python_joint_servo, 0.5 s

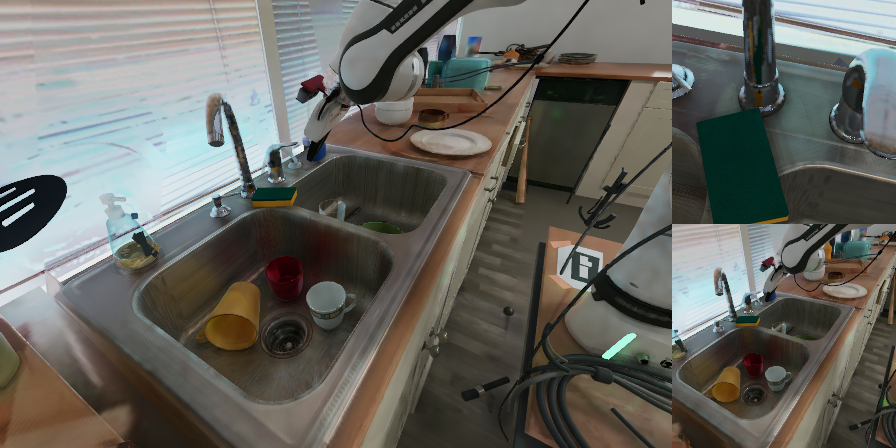R joints -10 10 10 -121 11 159 21, 680 12 105, 47 13 -87, 25 -97 0, 5. Camera 252 562 381, 45 -68 -58, -85 -53 -4
arm.servo_j([-0.178, 0.179, 0.182, -2.107, 0.186, 2.782, 0.374])
arm.gripper.move(0.005)

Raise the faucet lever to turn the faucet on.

arm.servo_j([-0.170, 0.178, 0.165, -2.108, 0.161, 2.798, 0.420])
arm.gripper.move(0.004)
